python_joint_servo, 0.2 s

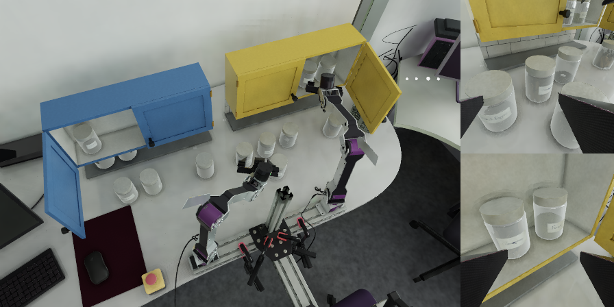R joints -17 102 78 -6 16 11, 484 -496 245, 71 -51 -48, -59 -81 -2, 87. L joints -63 99 48 22 -29 -14, 280 -64 145, 78 -46 -43, -51 -86 0, 87. Camera -294 315 1273, 49 -21 -85, -38 -92 1
right.servo_j([-0.305, 1.777, 1.361, -0.102, 0.274, 0.184])
right.gripper.move(0.087)
left.servo_j([-1.107, 1.724, 0.832, 0.382, -0.514, -0.245])
left.gripper.move(0.087)

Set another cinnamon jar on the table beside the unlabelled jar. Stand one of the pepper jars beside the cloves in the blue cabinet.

right.servo_j([-0.237, 1.814, 1.405, -0.305, 0.529, 0.445])
right.gripper.move(0.089)
left.servo_j([-1.118, 1.735, 0.774, 0.456, -0.687, -0.314])
left.gripper.move(0.089)
